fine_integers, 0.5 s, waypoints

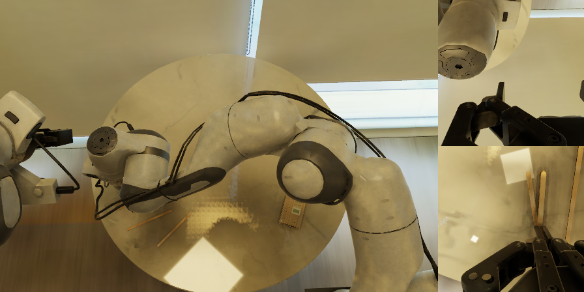R 359 258 27, 0 -1 -100, -85 -53 0, 4. L 354 365 411, 52 0 -85, -1 100 0, 87. Camera -10 29 1117, 42 -2 -91, -4 -100 0
35947,25761,2740,27437,-15221,84,431,35390,36505,41121,-115,25963,-6,8697

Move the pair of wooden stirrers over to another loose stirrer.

36018,25784,2630,27597,-14877,-21,33,35391,36505,41124,-116,25962,-6,8760
